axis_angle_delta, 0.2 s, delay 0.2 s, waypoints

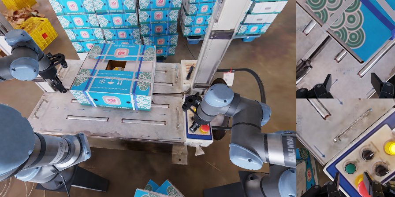R 253 -187 96, 10 1 -99, 77 -64 7, 51. L 384 530 184, 6 0 -100, -72 -69 -4, 78. Camera -78 1 789, 57 8 -82, 9 -100 -3

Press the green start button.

right position: 0.2 0.0 -1.6; rotation: -0.80 0.59 -0.13 0.2; gripper: 0.0
left position: 0.0 0.0 0.0; rotation: -0.62 0.40 -0.68 0.2; gripper: 7.8
